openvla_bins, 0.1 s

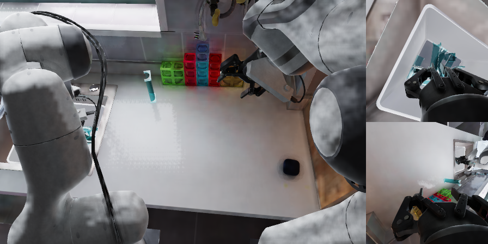R 143 -102 903, -52 41 75, -82 -50 -30, 88. L -433 66 1147, 1 77 64, -94 23 -26, 25. Camera 1117, -6 -53 -84

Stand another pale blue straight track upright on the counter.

128 128 128 128 128 128 255 126 129 129 127 130 131 76
